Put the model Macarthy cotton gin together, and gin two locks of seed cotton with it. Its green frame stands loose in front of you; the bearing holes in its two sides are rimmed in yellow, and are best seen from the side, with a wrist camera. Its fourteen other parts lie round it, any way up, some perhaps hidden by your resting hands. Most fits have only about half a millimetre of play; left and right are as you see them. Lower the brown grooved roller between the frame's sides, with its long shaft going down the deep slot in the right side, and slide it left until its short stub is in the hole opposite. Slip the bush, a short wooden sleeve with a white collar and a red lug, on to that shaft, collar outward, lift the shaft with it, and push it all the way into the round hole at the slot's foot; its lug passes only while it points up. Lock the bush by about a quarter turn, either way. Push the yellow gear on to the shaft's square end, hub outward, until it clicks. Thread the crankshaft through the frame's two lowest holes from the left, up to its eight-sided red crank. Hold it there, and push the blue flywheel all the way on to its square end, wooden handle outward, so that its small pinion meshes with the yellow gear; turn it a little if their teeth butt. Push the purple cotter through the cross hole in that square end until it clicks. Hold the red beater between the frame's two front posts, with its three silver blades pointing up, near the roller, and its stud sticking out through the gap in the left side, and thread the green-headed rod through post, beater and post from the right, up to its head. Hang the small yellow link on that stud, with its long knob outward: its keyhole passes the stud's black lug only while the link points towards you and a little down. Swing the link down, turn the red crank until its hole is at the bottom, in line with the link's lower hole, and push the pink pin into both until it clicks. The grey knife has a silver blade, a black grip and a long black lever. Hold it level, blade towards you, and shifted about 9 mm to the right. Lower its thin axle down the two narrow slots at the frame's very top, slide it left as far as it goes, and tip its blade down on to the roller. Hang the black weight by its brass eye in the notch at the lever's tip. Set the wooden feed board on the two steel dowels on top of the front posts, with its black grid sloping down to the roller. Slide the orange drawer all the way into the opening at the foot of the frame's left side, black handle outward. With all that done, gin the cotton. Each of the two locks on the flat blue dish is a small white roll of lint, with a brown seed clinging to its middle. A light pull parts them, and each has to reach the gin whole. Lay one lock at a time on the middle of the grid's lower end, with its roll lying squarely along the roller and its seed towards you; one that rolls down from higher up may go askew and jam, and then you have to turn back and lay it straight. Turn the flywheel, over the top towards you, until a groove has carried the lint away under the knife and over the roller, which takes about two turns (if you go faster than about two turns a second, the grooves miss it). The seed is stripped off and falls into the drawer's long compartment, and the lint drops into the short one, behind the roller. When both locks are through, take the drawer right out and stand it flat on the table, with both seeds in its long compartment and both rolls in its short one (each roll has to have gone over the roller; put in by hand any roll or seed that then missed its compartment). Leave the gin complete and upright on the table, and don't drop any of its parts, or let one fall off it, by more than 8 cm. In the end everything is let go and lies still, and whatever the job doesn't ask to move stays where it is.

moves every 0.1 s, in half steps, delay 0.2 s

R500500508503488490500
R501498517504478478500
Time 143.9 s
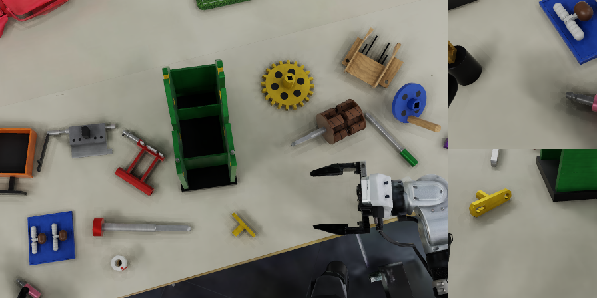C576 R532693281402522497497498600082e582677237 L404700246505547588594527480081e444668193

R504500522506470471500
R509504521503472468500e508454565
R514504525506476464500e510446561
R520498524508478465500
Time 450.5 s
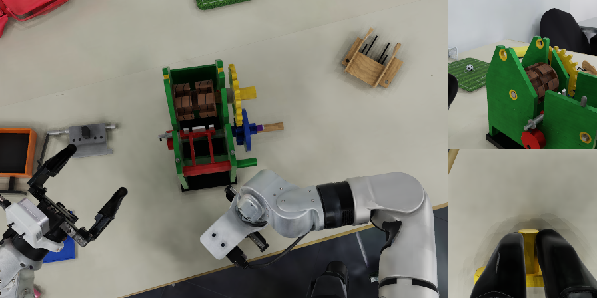C576 R501709269480595478430502571010e554657275 L454658286562489577578501437081e435644210

R532450484
R527464485
R512482489
R504496495
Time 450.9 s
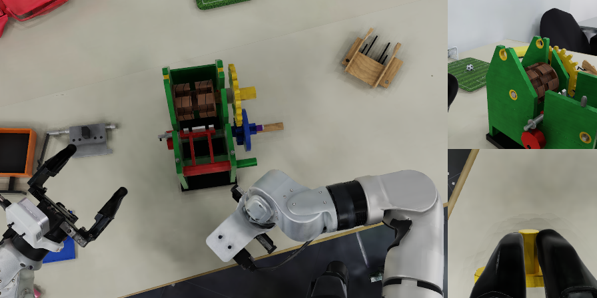C576 R505703267479596479430500571010e556654276 L454658286562489577578501437081e435644210

R502498499
hold
hold
hold
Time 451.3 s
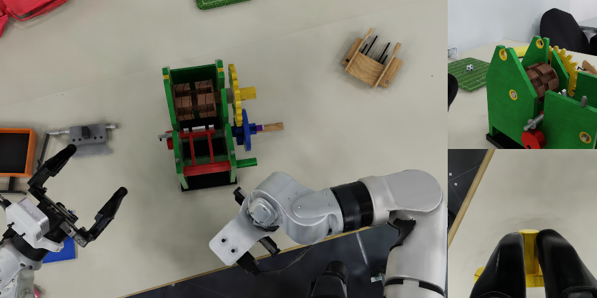C576 R505702267479595478430501571010e557654276 L454658286562489577578501437081e435644210

hold
hold
R513480498489510503490 L508500494504500516492
R524460496475518507490 L516502488508500531492
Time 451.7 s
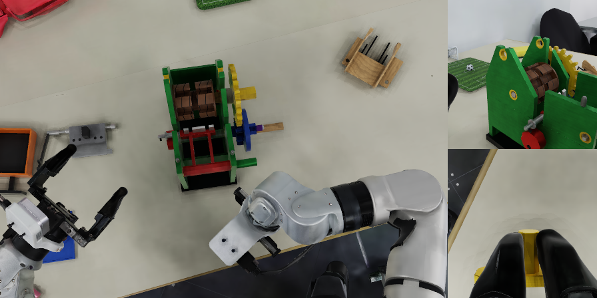C576 R505702266480595478430501571010e559653275 L454658286562489577578501437081e435644210

R527444491467522513490 L523504484513500543500
R522434490466520517490 L528506483513502543500
R517428492465520519490 L530506484515502544500
R512424495467518522490 L532508484515504544500
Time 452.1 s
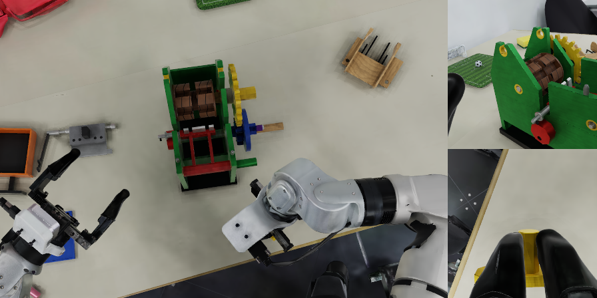C576 R510694267471590467440510579010e565652273 L456658284563498578576521439073e435641208

R505424504467522522490 L534508485519506543500
R500426508469522522490 L535510485519506541500
R490432514467524522490 L535510485524506540500
R486436519467524522490 L534510485524508540500
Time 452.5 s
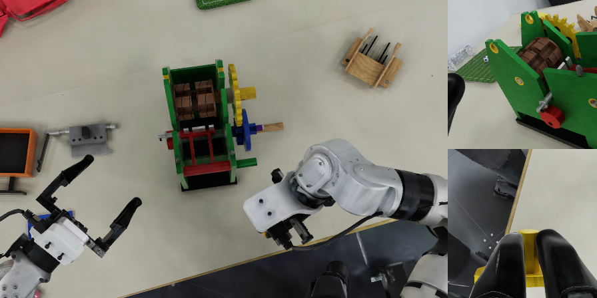C576 R512682267456578455449519584010e571649270 L461659282563507577566546441073e436638207

R479442521465524521490 L533508487526508539500
R476448520465522521490e495494503 L529508487529506537500
R472454517463520521490e492498506 L529508487531506536500
R472460517463520521490 L527508487532506534500
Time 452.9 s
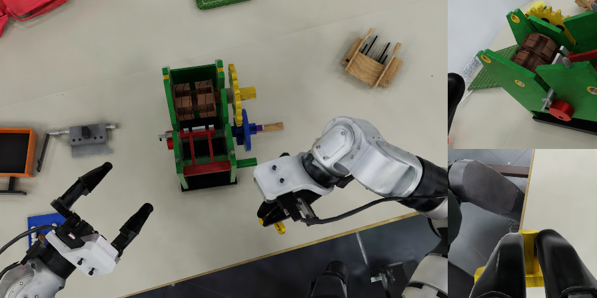C576 R510673270443565450457528586010e572649270 L465660280563511577553567447073e436637206

R469468514462518523490 L524506488532506532500
R468470512462516523490 L522506488533506530500
R469474506462516523490 L522504488535506531500
R470476502462516524490 L520504487535506529500
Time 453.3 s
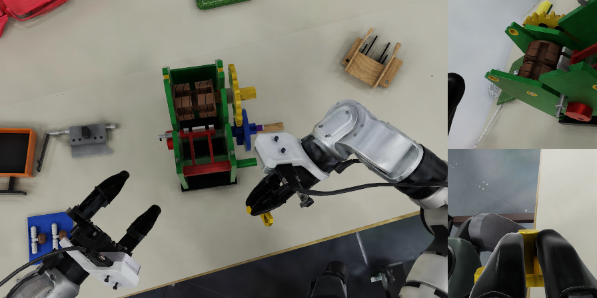C576 R504666274428543445462543582010e570651271 L469661278564508576533587463073e436636205

R473478499464516525490 L520504487535508529500
R474476497465514527490 L520502487536508527500
R481478494467516528490 L523502486536510527500
R485478496469518529490 L523502484536510527500
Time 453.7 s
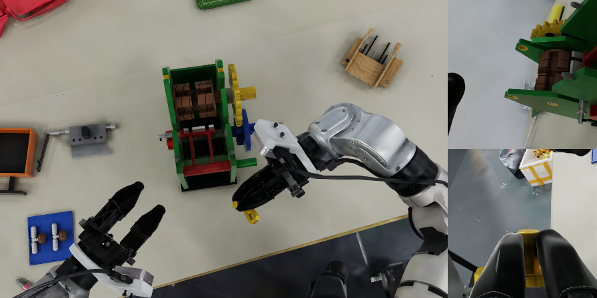C576 R500663274420523445464554576010e569656270 L472661276566503575518596480073e437635205

R487476494471520529490 L523502484536512527500
R488472492473518530490 L525502484537512525500
R491478493482512520490 L525502484537514525500
R495482496492504512490 L528502483537514525500
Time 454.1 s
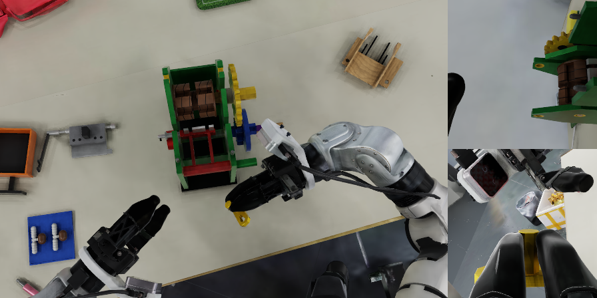C576 R497662273411498454464564568010e570663267 L476660274571498570499600504073e437635205

R497490497 L528502483536516527500
R499494498 L528502483534518526500
R499496498 L528502483533518528500
R499496498 L528502483532518528500
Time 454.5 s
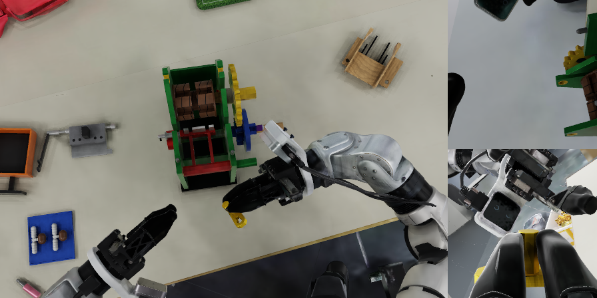C576 R497660273410493457463564567010e571666265 L480660272577495564486596523073e436636205

R499496498 L527502485533518528500
L527502487532518526500
L519500491522514517500
L517502490520514516500
